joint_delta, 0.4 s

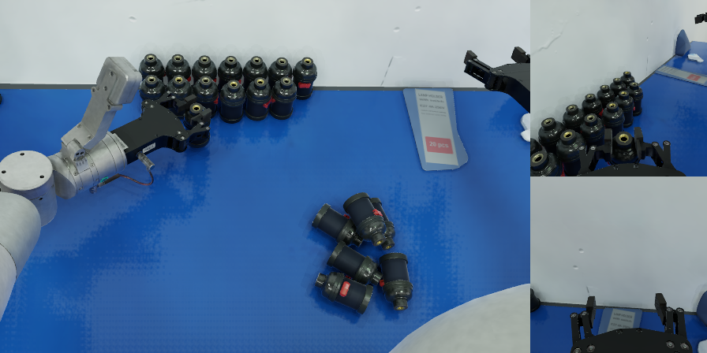R joints -1 9 1 -102 8 28 7, 563 -230 178, 95 13 -28, 14 -99 -1, 71. L joints -31 40 57 -49 -57 -28 -44, 538 201 89, 62 -77 -14, -78 -63 1, 26. Camera 5 209 718, 55 -13 -83, -8 -99 11

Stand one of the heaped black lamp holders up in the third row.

L504463480566504478472474
